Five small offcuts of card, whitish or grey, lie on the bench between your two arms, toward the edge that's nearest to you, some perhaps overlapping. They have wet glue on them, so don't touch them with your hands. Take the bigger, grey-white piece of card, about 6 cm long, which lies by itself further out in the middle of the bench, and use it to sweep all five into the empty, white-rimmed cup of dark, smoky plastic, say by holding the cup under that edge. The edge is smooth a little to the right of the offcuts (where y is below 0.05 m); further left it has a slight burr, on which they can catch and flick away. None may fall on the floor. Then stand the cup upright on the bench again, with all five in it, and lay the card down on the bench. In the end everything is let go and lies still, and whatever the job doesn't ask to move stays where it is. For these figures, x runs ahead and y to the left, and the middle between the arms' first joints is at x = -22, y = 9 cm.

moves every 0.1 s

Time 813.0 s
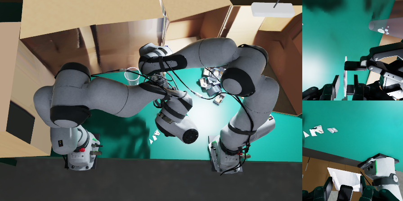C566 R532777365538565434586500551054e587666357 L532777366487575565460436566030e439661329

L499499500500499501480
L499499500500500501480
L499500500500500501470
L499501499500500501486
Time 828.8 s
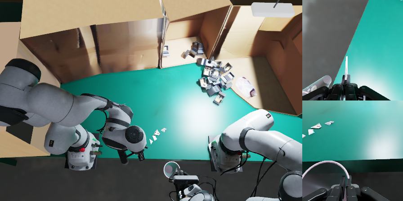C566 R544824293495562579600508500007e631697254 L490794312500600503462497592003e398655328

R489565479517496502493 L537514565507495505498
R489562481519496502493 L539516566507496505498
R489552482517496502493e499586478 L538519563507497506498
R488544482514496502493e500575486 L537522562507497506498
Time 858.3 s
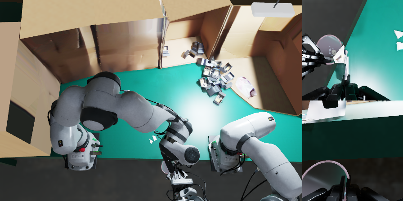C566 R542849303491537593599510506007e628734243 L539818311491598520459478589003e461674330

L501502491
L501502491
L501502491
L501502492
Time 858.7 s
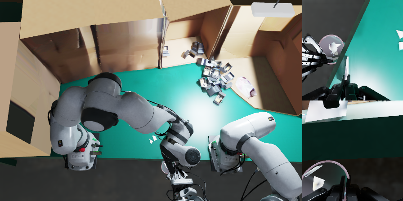C566 R542849303491537592599510506007e628734243 L540818310491598520459478589003e462675330

L500502494
L499498495
L499494496
L496485499501497500498
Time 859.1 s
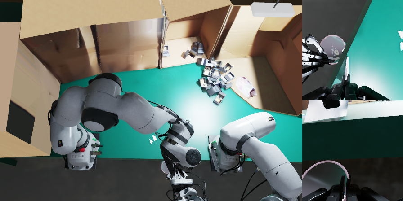C566 R542849303491537592599510506007e628734243 L540818309490598519459478589003e462675330

L493476503501496500498
L480474518502493500498
L467472533502491500498
L452475548502488500498
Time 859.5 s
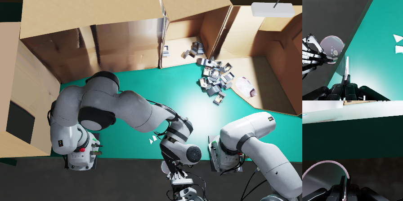C566 R542849303491537592599510506007e628734243 L538814312488598518454479586003e458672330

L439479556502486500498
L435482558502486499498
L434484557502486498498
L440490551502488497498
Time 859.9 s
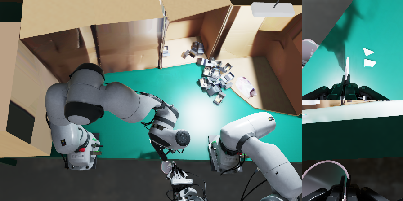C566 R542849303491537592599510506007e628734243 L522812327484597517442477578003e448665333

L446494546502489497498
L455500538502491497498
L461504532501492498498
L470503524501494498498
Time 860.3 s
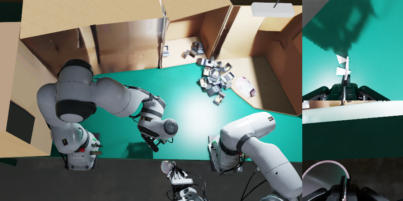C566 R542849303491537592599510506007e628734243 L510814337483597515435477573003e442662334

L477501519501495498498
L484497512502497497498
L490494508502498497498
L492492506502499497498
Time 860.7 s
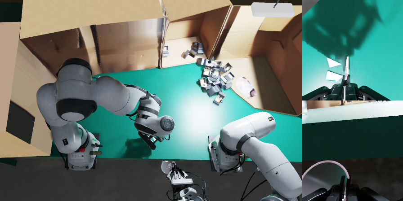C566 R542849303491537592599510506007e628734243 L507816340482597514433477571003e441662335

L493491506503499497498
L494490506503499497498
L493490506503499497498
L494491505503499498498
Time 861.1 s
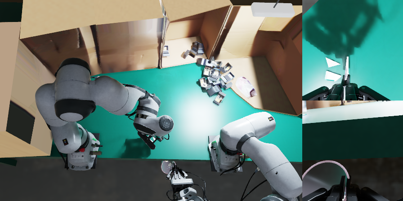C566 R542849303491537592599510506007e628734243 L506815340483597515433478571003e440661334

L495493504
L498495502
hold
L502501499
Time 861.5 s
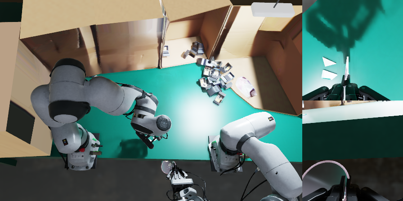C566 R542849303491537592599510506007e628734243 L505813341484597516432477570003e437660333

L502503500
L502503500
L502503501
L502503500
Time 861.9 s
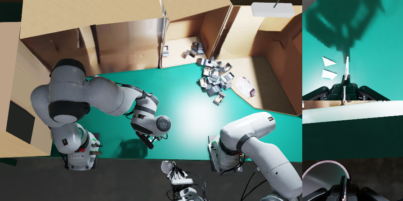C566 R542849303491537592599510506007e628734243 L505813341484597517432477570003e437660333

L502503500
L502503499
L502503499
L502503499
L502503499
L502503499
L502502500
L502501500
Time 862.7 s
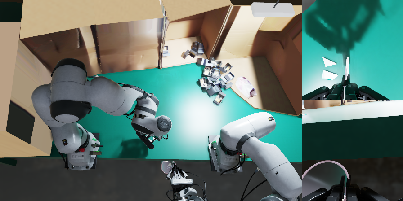C566 R542849303491537592599510506007e628734243 L505814341484597516432477570003e438660333

hold
hold
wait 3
L500500500
L501501500
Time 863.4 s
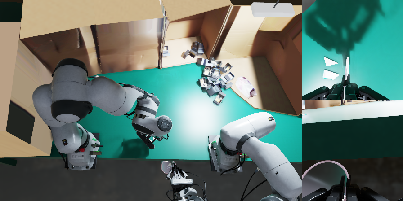C566 R542849303491537592599510506007e628734243 L505814341484597516432477570003e438660333

L503504499
L504506498
L504506497
L504507497
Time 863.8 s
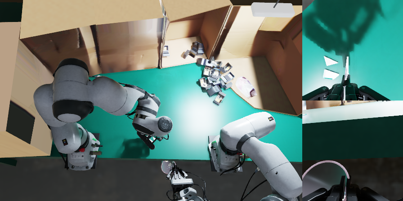C566 R542849303491537592599510506007e628734243 L506815341484597517432477570003e439661334

L504507497
L503508497
L503508497
L502508497
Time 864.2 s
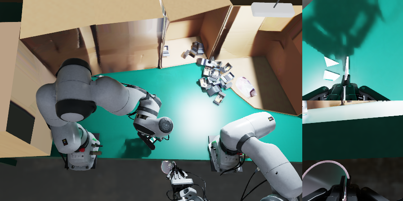C566 R542849303491537592599510506007e628734243 L506817341483597517432476570003e441662334

L503508497
L503508497
L503509497
L503508497
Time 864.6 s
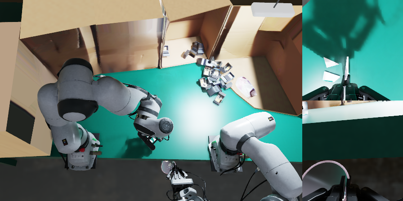C566 R542849303491537592599510506007e628734243 L506818341483597517433475570003e442662335

L500500500500500500498
hold
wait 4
L501501497
L502501496498501499498
